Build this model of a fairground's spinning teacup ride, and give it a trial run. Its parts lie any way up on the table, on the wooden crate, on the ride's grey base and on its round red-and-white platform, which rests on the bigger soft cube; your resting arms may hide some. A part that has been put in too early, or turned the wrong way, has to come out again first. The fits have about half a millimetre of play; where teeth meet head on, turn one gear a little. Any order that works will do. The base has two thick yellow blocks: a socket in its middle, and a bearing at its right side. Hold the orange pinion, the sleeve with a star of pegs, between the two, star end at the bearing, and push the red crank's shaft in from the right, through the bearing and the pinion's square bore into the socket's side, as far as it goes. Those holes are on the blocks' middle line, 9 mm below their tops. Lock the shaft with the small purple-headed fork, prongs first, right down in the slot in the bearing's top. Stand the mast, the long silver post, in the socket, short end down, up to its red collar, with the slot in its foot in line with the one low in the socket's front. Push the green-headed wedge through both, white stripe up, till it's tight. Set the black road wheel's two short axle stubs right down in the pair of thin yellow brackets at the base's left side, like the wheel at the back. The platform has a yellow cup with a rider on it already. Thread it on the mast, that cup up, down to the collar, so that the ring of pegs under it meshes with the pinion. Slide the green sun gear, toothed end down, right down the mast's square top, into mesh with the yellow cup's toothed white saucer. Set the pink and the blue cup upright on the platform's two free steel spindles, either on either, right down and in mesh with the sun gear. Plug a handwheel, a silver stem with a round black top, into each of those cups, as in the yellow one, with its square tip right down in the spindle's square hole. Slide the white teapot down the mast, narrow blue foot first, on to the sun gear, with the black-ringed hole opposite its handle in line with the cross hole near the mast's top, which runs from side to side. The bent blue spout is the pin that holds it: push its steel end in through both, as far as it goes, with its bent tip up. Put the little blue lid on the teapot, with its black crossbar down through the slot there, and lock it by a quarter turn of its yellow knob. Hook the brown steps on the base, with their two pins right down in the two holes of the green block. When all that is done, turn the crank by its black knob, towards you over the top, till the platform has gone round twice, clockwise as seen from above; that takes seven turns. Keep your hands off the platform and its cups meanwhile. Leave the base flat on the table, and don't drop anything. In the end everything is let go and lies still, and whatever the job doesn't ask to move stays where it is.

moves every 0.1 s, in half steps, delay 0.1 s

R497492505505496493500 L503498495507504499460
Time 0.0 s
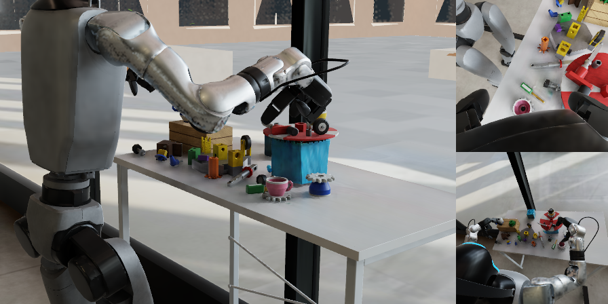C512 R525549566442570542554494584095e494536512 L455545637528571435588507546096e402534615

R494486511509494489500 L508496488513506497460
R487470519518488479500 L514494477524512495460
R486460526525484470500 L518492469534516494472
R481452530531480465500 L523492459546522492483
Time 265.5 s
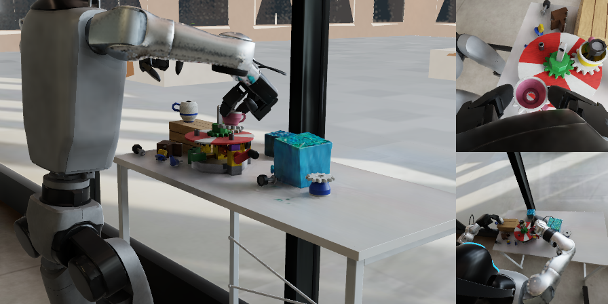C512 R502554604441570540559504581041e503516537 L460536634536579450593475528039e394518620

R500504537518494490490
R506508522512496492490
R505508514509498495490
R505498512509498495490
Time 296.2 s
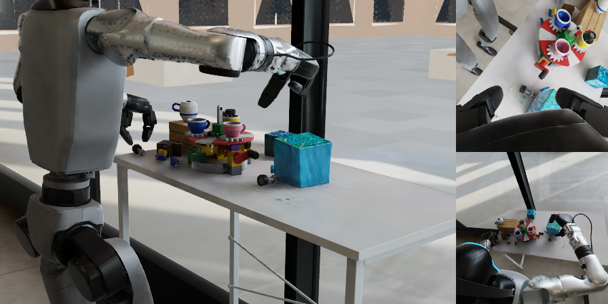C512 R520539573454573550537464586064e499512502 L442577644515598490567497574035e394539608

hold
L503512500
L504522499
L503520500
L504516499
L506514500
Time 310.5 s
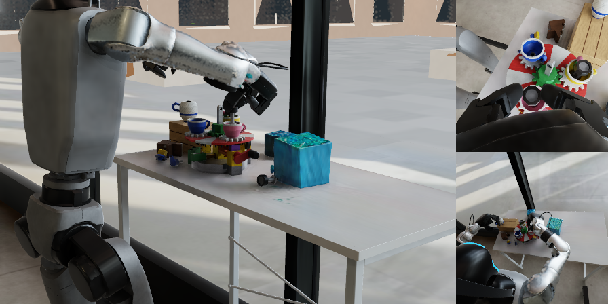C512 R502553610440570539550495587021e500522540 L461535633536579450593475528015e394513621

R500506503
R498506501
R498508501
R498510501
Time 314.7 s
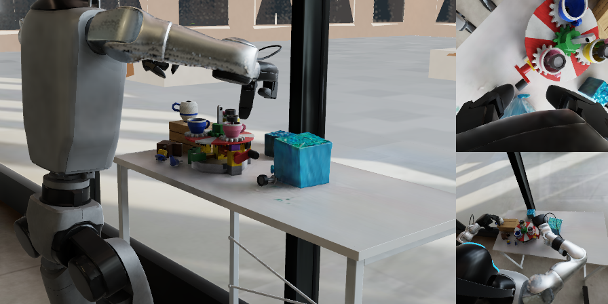C512 R510552595489593534505466594039e504518522 L461535633536579450593475528015e394513621

R502530463509466428500
R503538460511466427500
R504546462511466427500e487528467
R508550461511466427500
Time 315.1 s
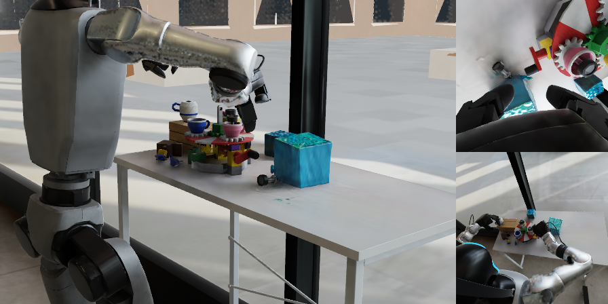C512 R510558589516590539475465590039e503519517 L461535633536579450593475528015e394513621

R511550464509470431500
R511550467509472434500
R509554468507474441500
R509556468508476445500
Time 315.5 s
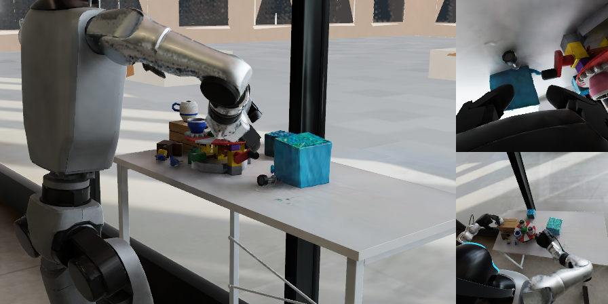C512 R511569582543574551444477580039e500526514 L461535633536579450593475528015e394513621

R511554470506480452500
R511552470504482456500
R512542474502488463500
R510538475501490470500
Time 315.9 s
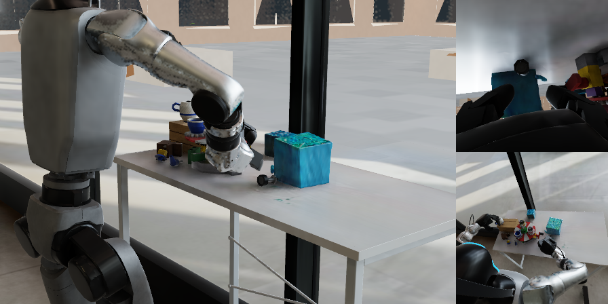C512 R512577579552561560432488572039e497533515 L461535633536579450593475528015e394513621

R508530479502494477500
R507528481500494482500
R507516486499498490500
R506508489
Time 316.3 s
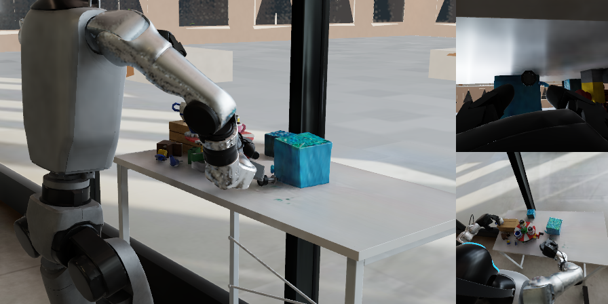C512 R512582577556553564427496568039e494538517 L461535633536579450593475528015e394513621

R505504490
R503504492
R503504492
R503504492
R503504492
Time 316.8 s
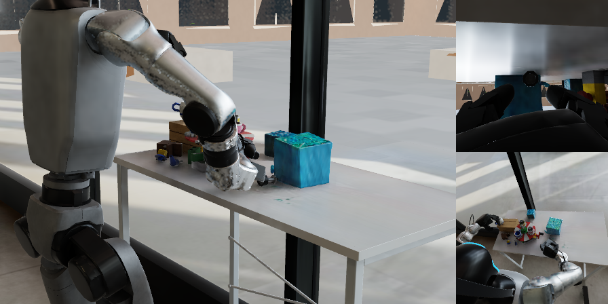C512 R513582577556552564427496568039e494538517 L461535633536579450593475528015e394513621

R503504495
R502502496
hold
hold
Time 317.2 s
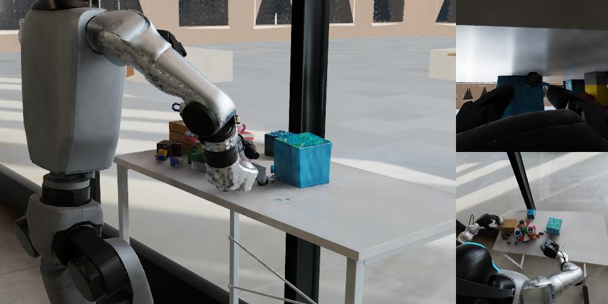C512 R513582576557552563427497568039e493539517 L461535633536579450593475528015e394513621

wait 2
R505506509
R512512514500502500500
R513512512
R518506511
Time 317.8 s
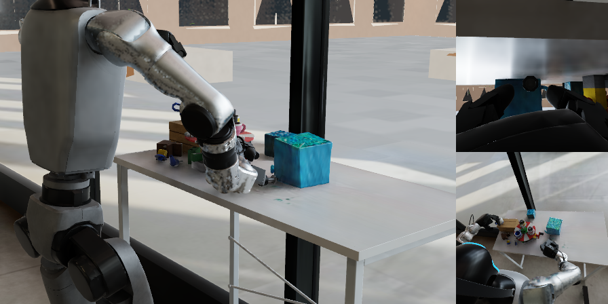C512 R513584577557553563427497568039e493540518 L461535633536579450593475528015e394513621

R515504511502502499500
R515504514
R516502512502504499500
R516502512
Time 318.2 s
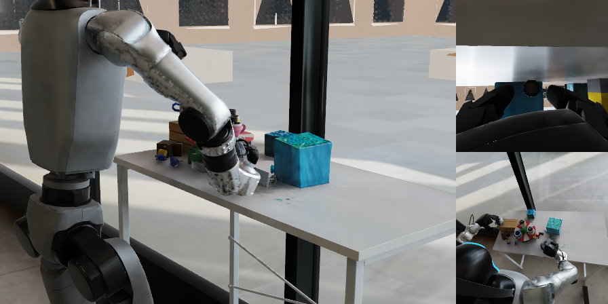C512 R515585578558553562428497569039e491541521 L461535633536579450593475528015e394513621

R515502514
R511500509
R508498506
R507496505502500499460
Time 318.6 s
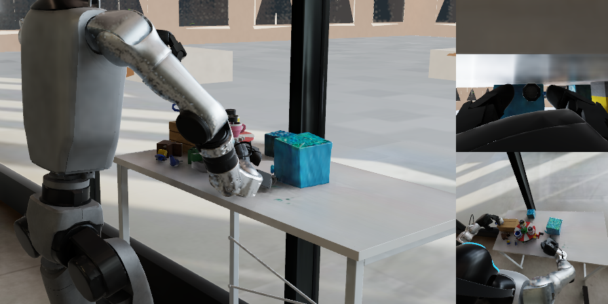C512 R516586580558553562429497570039e490543523 L461535633536579450593475528015e394513621

R507498508502500499460
R507496508502500499470
R505496506500500500483
R504496505500500500483
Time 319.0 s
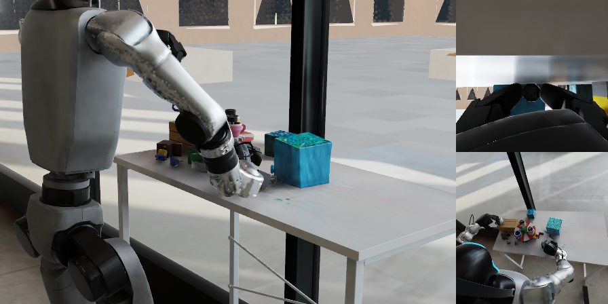C512 R517586580559552562429497570021e490543524 L461535633536579450593475528015e394513621

R504496505500500500483
R501496504
R503498503
hold
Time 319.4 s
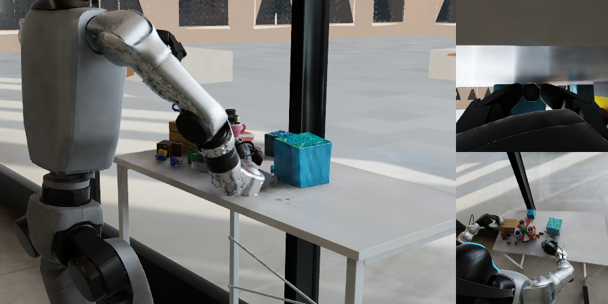C512 R517586580559553561429497570021e490543524 L461535633536579450593475528015e394513621

hold
hold
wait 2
R500500500500500500514
R500500500500500500508
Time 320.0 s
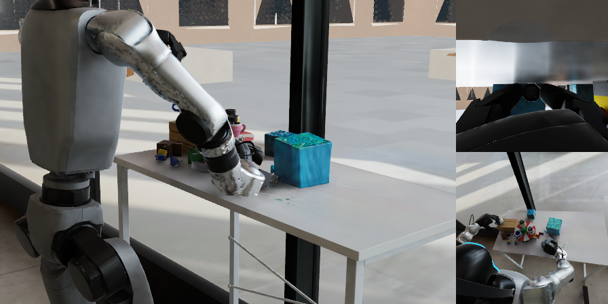C512 R517586581558553562429497570021e490543524 L461535633536579450593475528015e394513621

R500500500500500500506
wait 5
R504500505
R508500509
R507500508
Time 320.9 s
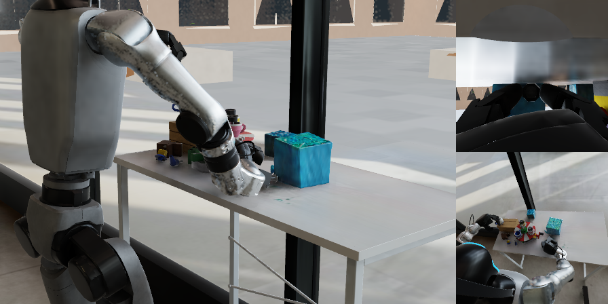C512 R518586581558552562429496570021e490543525 L461535633536579450593475528016e394513621

R504500502
R503500497499502498477
R502500499499500498477
R502500499499500498483
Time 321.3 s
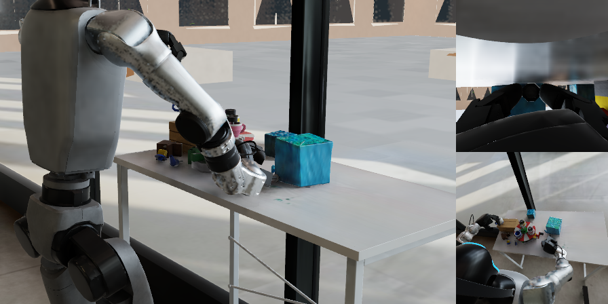C512 R518586582559553562429497570021e490543526 L461535633536579450593475528016e394513621

R502500499499500498483
R502500499500500500483
hold
hold
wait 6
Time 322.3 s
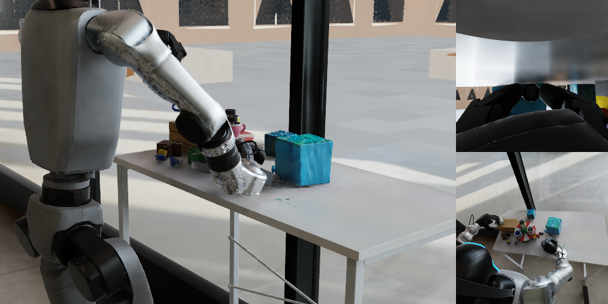C512 R518586582559553562429497570021e490543525 L461535633536579450593475528016e394513621

R496500495
R491500492
R489500491
R484502490
R482504489
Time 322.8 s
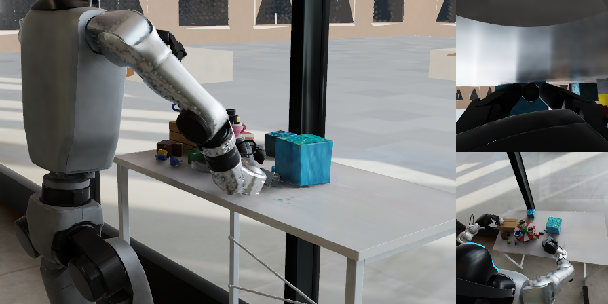C512 R518585580559552561430496571021e491542524 L461535633536579450593475528016e394513621

R484504490
R488504495
R492504497
R493504495
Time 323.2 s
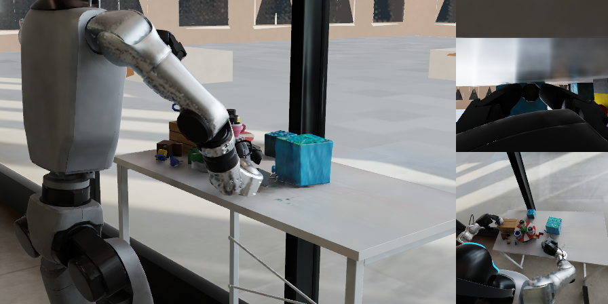C512 R517585580559552561430496571021e491542523 L461535633536579450593475528016e394513621

R495504497
R495504497
R496504498
R496502498
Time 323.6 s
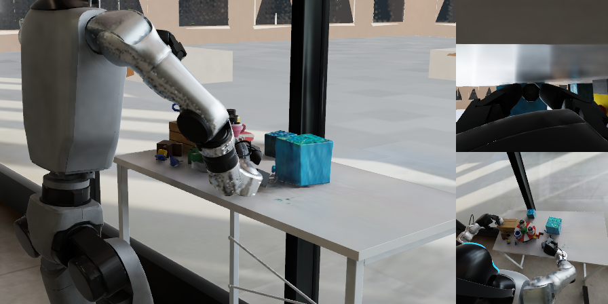C512 R517586579559553561429497571021e491542522 L461535633536579450593475528016e394513621

hold
hold
R500500500500500500515
R500502500499500498515
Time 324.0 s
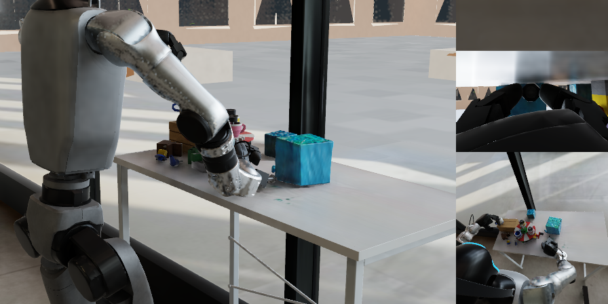C512 R516586579559553561429497571021e491542522 L461535633536579450593475528016e394513621

R500500500499500498512
R500500500500500500507
R502500499500500500506
R500500500500500500505
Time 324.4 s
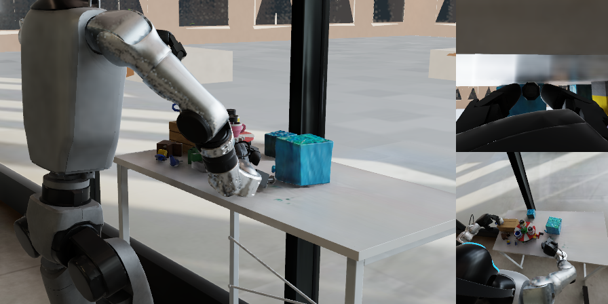C512 R516586579559553561429497571024e491542522 L461535633536579450593475528016e394513621

R501500502500500500505
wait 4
R504498505
R507498508
R509498508
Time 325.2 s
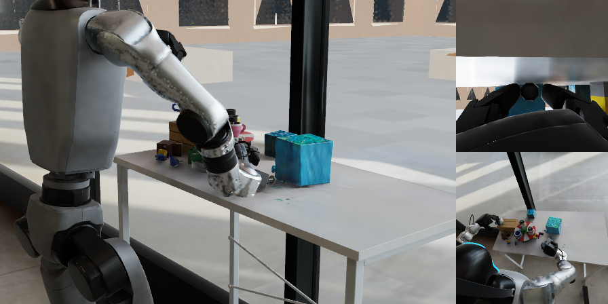C512 R516586579558553562429497570026e491542522 L461535633536579450593475528016e394513621

R511498506
R508498503
R505498503
R504496502
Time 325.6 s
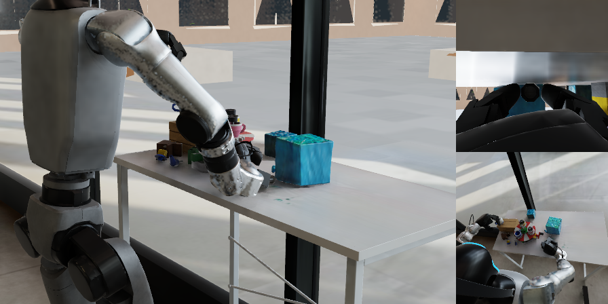C512 R517586580558553562429497570026e490543524 L461535633536579450593475528016e394513621

R504496502
R504496502
hold
hold
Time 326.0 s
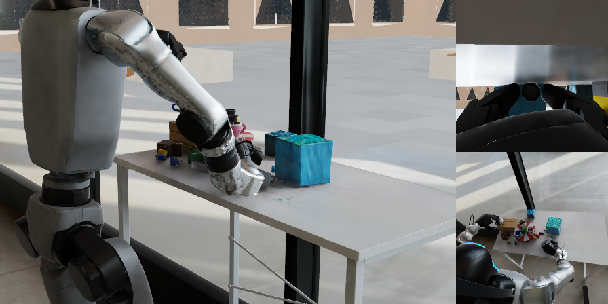C512 R517586580559553562429497570026e490543524 L461535633536579450593475528016e394513621

hold
R500500500500500500472
R500500500500500500472
R500500500500500500482
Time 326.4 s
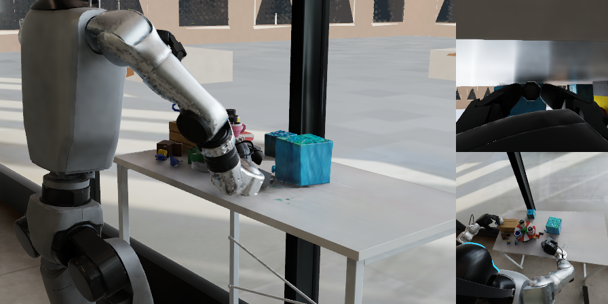C512 R517586580559553562429497570022e491542524 L461535633536579450593475528016e394513621

R500500500500500500482
R500500500500500500482
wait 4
R497494497
R496488495
R488480495
R479476494
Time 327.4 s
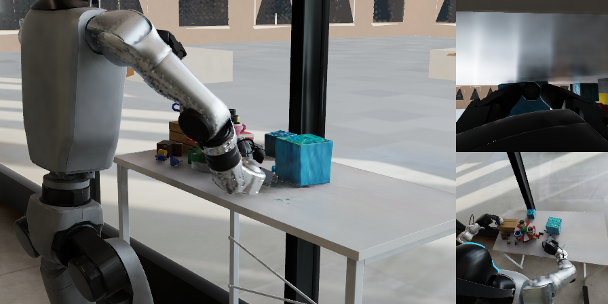C512 R518585579560553560430497572022e492541522 L461535633536579450593475528016e394513621

R473456500507494499490
R467440508514492498490
R466424519523494499490
R467416523526496499490
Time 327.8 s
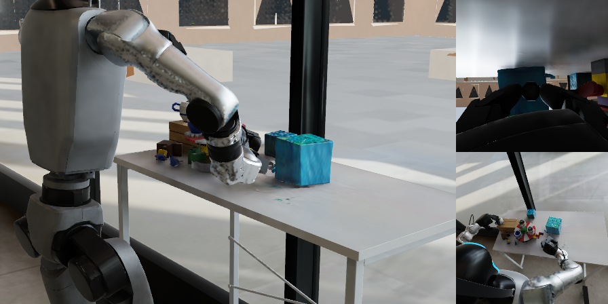C512 R516577579560550563429495571022e495536517 L461535633536579450593475528016e394513621

R477410525527500503490
R483408523525504505490
R494396524528512510490
R504380526532518512490
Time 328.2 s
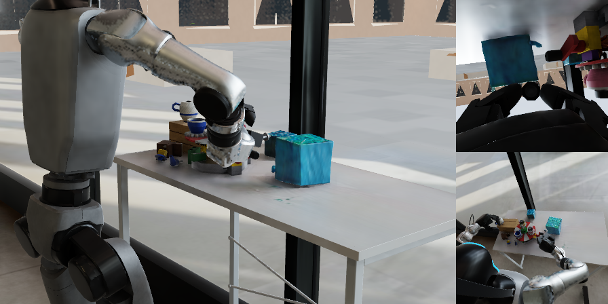C512 R514562583561542568431485571022e498530515 L461535633536579450593475528016e394513621

R521364533531528526490
R531358539527536537490
R537378545515540556490
R532406549503540567490
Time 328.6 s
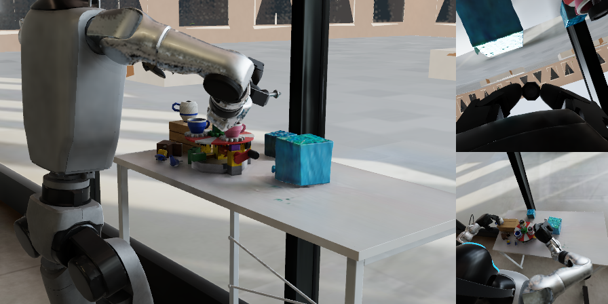C512 R519539589567541562449464579022e502522516 L461535633536579450593475528016e394513621

R517444549487532573490e513468542
R501468552476522576490e509472550
R476488555469510577490
R464492559467502574490
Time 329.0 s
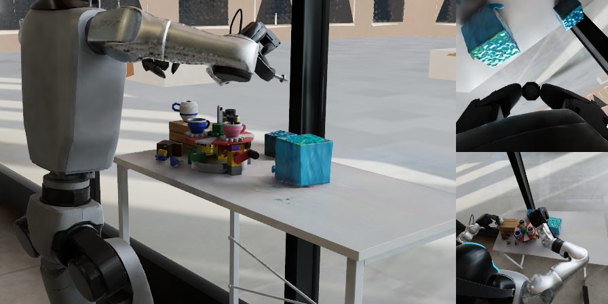C512 R521531598552573544483459589022e504516524 L461535633536579450593475528016e394513621

R442504556464494571490
R430508553463488570490
R419508550466482564490
R415508545468478560490
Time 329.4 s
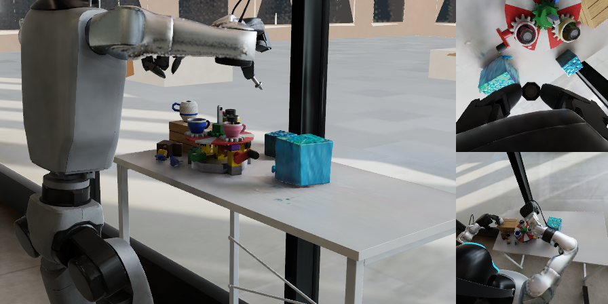C512 R510533607514596524493477597022e503511536 L461535633536579450593475528016e394513621

R415510543472478553490
R415512543474478549490
R424518537479480543490
R432522535482484537490
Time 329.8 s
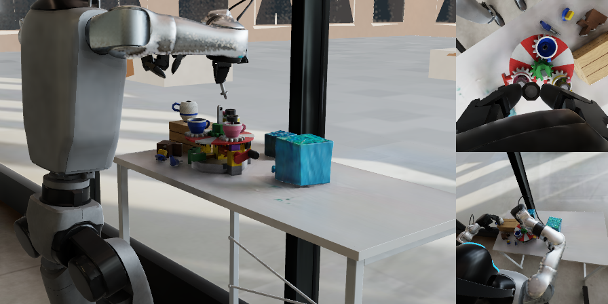C512 R491538615477597502483494598022e498511548 L461535633536579450593475528016e394513621

R446526529487488527490
R454530527489492521490
R470528521493494514490
R482532513495498510490
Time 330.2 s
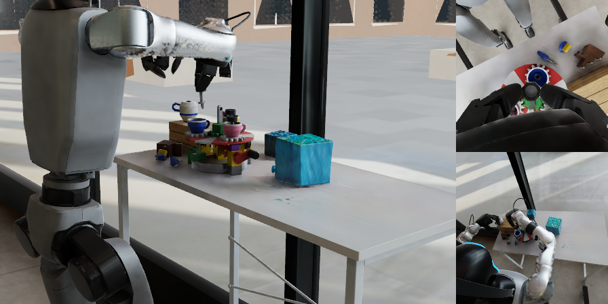C512 R482544619463593492478499598022e494513555 L461535633536579450593475528016e394513621

R492528507
R495522504
R498510504
R498502504
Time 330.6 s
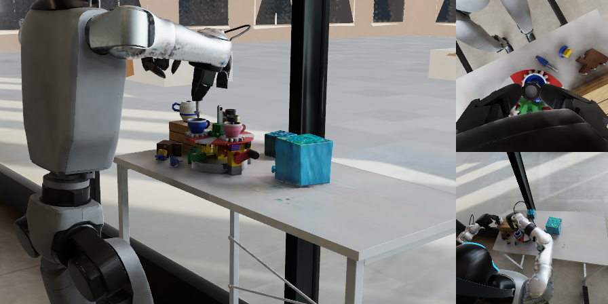C512 R482548619461592491479501598022e492515556 L461535633536579450593475528016e394513621

R498498504
R497496503
R497496503
R497496503
R497496503
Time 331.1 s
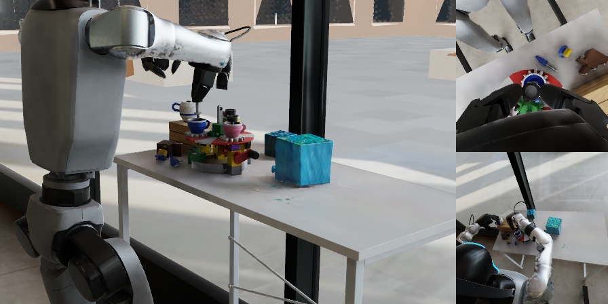C512 R482548620461592491479500598022e492516556 L461535633536579450593475528016e394513621

R498496501
hold
hold
hold
